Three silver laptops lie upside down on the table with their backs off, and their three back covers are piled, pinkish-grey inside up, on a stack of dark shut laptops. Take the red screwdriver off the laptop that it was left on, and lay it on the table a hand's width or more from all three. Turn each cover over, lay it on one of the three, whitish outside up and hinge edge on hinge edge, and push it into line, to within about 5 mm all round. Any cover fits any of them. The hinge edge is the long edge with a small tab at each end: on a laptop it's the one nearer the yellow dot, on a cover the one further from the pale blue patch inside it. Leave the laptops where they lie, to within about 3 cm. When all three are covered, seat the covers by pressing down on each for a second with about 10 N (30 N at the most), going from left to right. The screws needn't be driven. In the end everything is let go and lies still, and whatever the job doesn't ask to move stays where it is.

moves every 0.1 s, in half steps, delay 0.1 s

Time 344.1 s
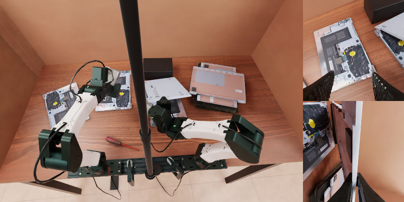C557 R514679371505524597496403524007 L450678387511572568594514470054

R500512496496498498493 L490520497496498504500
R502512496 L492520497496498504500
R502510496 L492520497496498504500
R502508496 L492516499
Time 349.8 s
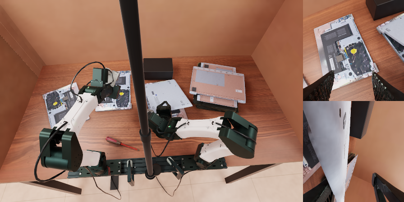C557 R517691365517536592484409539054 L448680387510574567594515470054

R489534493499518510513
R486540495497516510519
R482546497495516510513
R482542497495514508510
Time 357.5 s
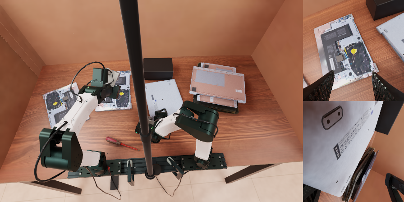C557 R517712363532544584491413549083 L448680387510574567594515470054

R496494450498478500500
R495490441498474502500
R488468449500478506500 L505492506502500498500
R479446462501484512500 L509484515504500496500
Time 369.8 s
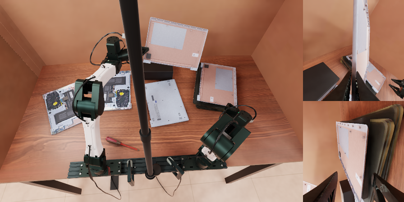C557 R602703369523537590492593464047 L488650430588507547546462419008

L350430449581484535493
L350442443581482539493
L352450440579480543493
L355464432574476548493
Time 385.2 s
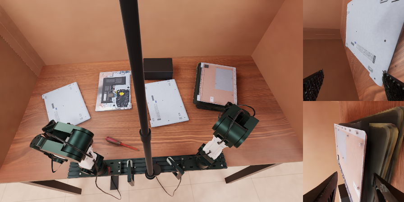C557 R605707373524537590492593464047 L372704345460536584523593471084

R492502501 L499504494
R494494505 L501508492
R496492506 L501510492
R496492506 L501510492
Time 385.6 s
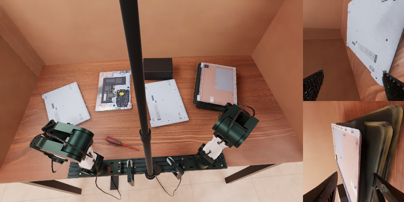C557 R605708373524538589491592463047 L372704345459535584522593471084

R496492506 L500510494
R496492506 L501510492
R496492506 L501510492
R496492506 L501510492
R496492506 L501510492
R496492506 L501510492
R496492506 L501510492
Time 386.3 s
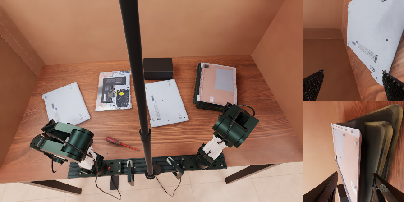C557 R604708373523538590491593463047 L372704345459535584521593471084

R498492504 L500510494
R500496502 L502510494
R500496502 L502508496
L500508496
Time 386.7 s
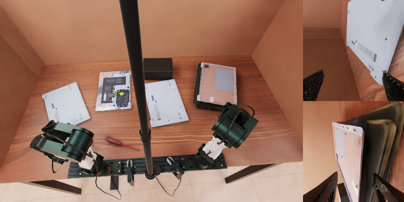C557 R604707373523538590491593463047 L372704344459536584522593471084

L500506496
R500496502 L500506498
R500496502 L500506498
L500506498
L500506498
L500506498
L500506498
L500506498
L500506498
R511492513504500496500 L500506498
R520484526507502493500 L500506498
R520494530504502494500 L502506498
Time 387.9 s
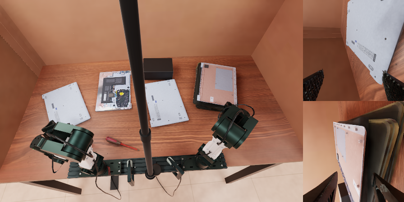C557 R605705376523534591494594466047 L372704344459536584522593471084

R516510525 L502504498
R514520521
R514516523
R516512527
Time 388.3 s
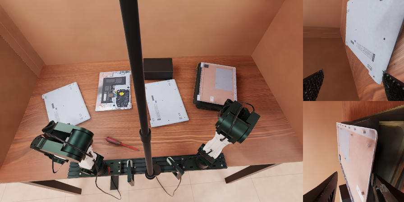C557 R606707379523534591494594466047 L372705344459536584523593471084

R516510529
R516506529500502498500
R517500532
R516500527
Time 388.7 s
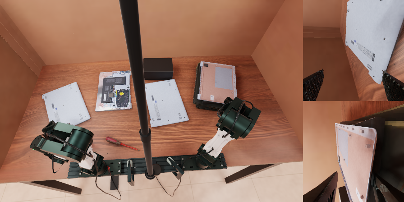C557 R607707383523534591494594466047 L372705344459536584523593471084

R516500525
R516500525
R516500525
R507512515498502500500
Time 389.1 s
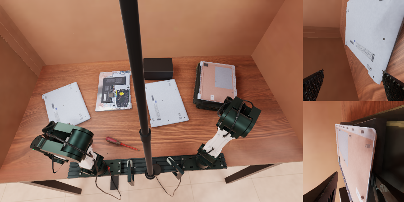C557 R607707383523535591493594466046 L372705344459536583523593471084

R498526502496500506500
R498526502496500506500
R498526502496500504500
R498526502494500503500
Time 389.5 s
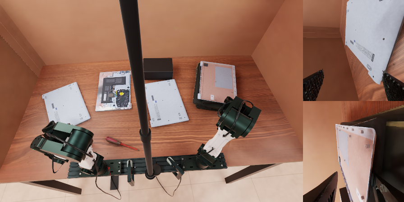C557 R607707383524534591493594467046 L372705344459536583523593471084

R498526502494500503500
R498526502494500503500
R498526502494500503500
R498526502494500503500
R498526502494500503500
R498526502494500503500
R498526502494500503500
R498526502494500503500
R498526502494500503500
R498526502494500503500
R500516504496500502495
R500506506498500500495
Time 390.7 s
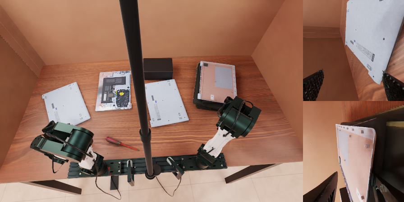C557 R607708383524534591493594466043 L372705344459536583523593471084

R500504506500498500494
R500502506500498500494
R500502506500498500494
R501502506500500500494
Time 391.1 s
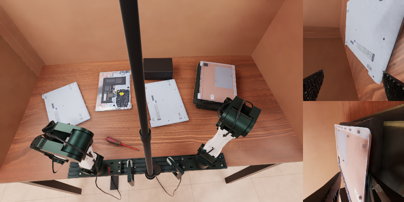C557 R607708383524535591492594466035 L372705344459536583523593471084

R501502506500500498494
R501502506500500498494
R502502504500500500494
R504500504500498500494
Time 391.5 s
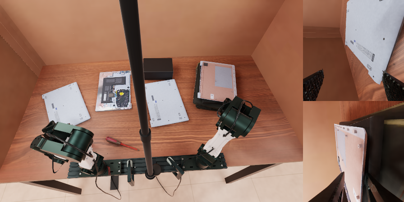C557 R606708383523535591493594466027 L372705344459536583523593471084

R504500504500500500494
R506500504502500498494
R506498504502500498494
R506498504502500498494
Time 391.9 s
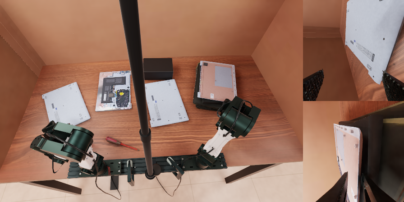C557 R606708383523535591493594466018 L372705344459536583523593471084

R504502502500500500494
R504502502500500500494
R504502504500500500495
R504502502500500500495
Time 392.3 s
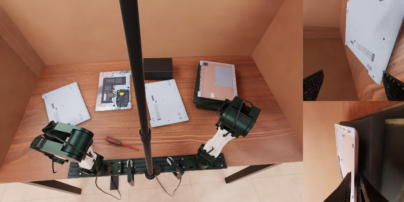C557 R606708383523535591493594466009 L372705344459536583523593471084

R504502502
R504502504
R504502504
R504502502
R501508492
R498516480498498500500
R495520469
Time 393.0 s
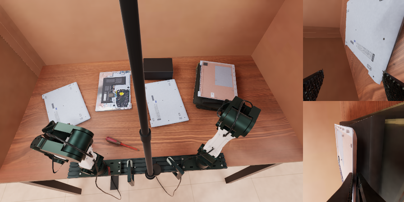C557 R606708382524534591493594466008 L372705344459536583523593471084

R491528461
R490530457
R490532455494498501500
R489532461492498501500
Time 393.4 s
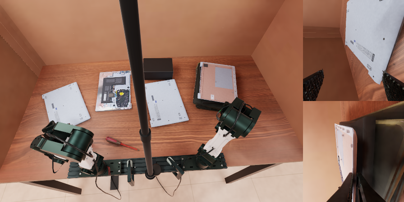C557 R605709378524534591493594467008 L372705344459536583523593471084

R489532465492498501500
R490526471492498501500
R494524477494498501500
R496520482494498501508
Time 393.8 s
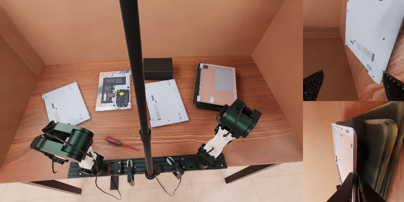C557 R604711375523535591493593465009 L372705344459536583523593471084

R495518484496498502508
R495516486496500500505
R495516486
R495518486
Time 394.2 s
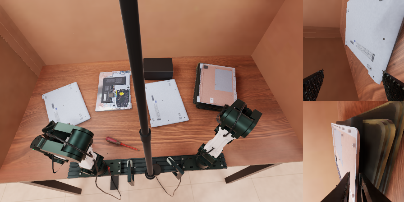C557 R604711375523535591493594466015 L372705344459536583523593471084

R495518486
R506514500494500500516
R515508513494502498516
R518504520494502498515
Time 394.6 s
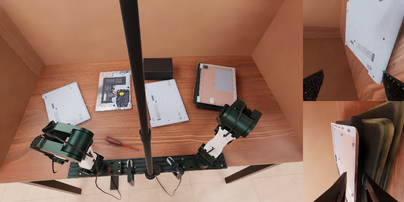C557 R604712375523537590492593464030 L372705344459536583523593471084

R518500524496504498508
R514502523494504498500
R514502525494504500500
R516498523
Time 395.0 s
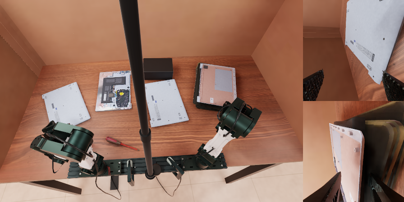C557 R606711380523539589492592462038 L372705344459536583523593471084

R516496521
R513500513
R511504507
R502516494496502504500
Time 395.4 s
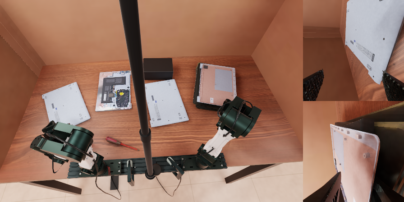C557 R607710381523539589492592462038 L372705344459536583523593471084

R495524486494500505500
R495524486494500505500
R495522486494500505500
R495522488494500503500
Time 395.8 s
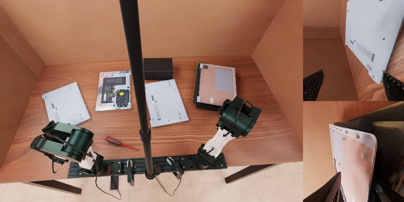C557 R606711381523540589491592461038 L372705344459536583523593471084

R497518488
R497516488
R499516488
R497516490
R497516490
R497516488
R499516488
R499516488
R497516490
R497516490
R497516488496502502481
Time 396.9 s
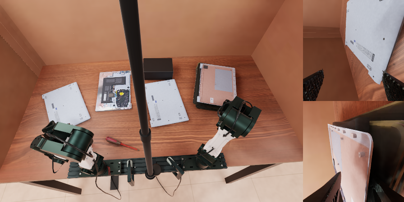C557 R606711381523540589491591461038 L372705344459536583523593471084

R499516488496502502481
R499516488496502502491
R497516490
R497516490
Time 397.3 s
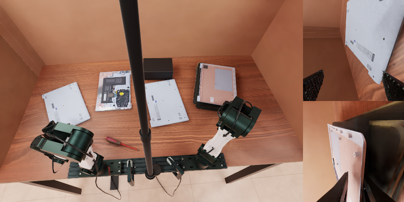C557 R606712381523540589491591460020 L372705344459536583523593471084

R497516490
R497510490500498500480
R499506490502498498480
R499496492506496499489
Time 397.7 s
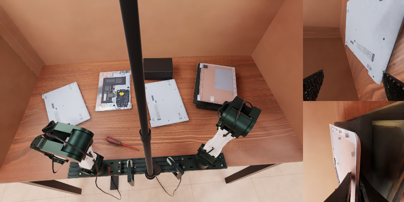C557 R607708382523535591494594466009 L372705344459536583523593471084

R495496488504496500491
R493496485502496500492
R491498485502496502493
R491496485504494502494
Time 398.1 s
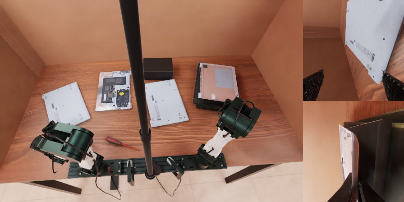C557 R607705382523531592495595469007 L372705344459536583523593471084

R491490487506494500494
R500466498508494499494
R509442511510494495494
R511420513513494493494
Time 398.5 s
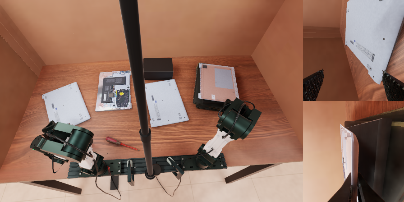C557 R606703381521532592494595469006 L372705344459536583523593471084

R515402515515496489494
R515398513515496487494
R515404511515498487494
R513428509513498491494
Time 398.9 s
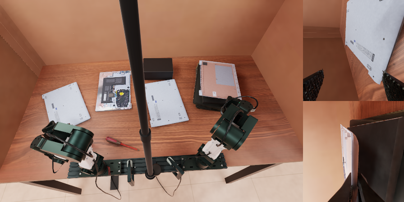C557 R606695382521530593495595470006 L372705344459536583523593471084

R513448507511498491494
R504488500502498498494
R495520490494498505494
R497516492496498506494
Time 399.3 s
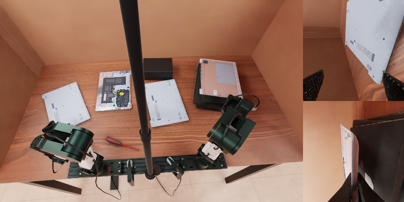C557 R606695381520532593494595469006 L372705344459536583523593471084

R499508494
hold
hold
hold
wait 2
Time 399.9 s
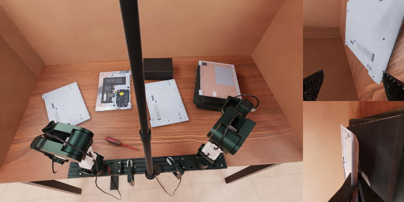C557 R605696381520533592493595468006 L372705344459536583523593471084

hold
hold
hold
hold
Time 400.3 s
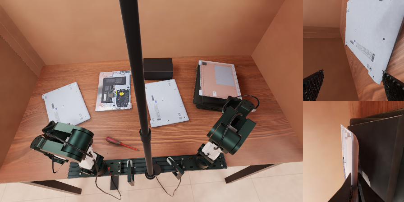C557 R605696381519532593493595469006 L372705344459536583523593471084

hold
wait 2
R486460527507494483494
R467420554515486465494
R431390579522476450494
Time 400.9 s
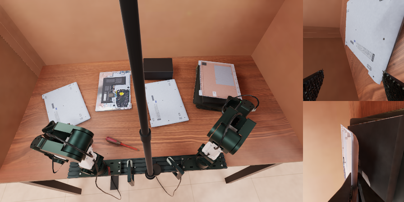C557 R601694384516530594501595469006 L372705344459536583523593471084

R408362593529468438494
R392348593536466435494
R385350585537470435494
R376358572537474435494
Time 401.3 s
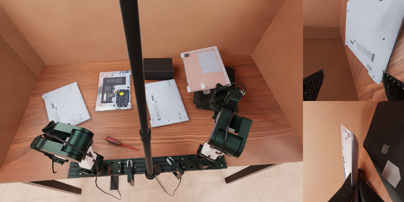C557 R583680397500516599530594485006 L372705344459536583523593471084

R370360564537478435494
R365372555536480435494
R363380551535484437494
R360390543536488435494
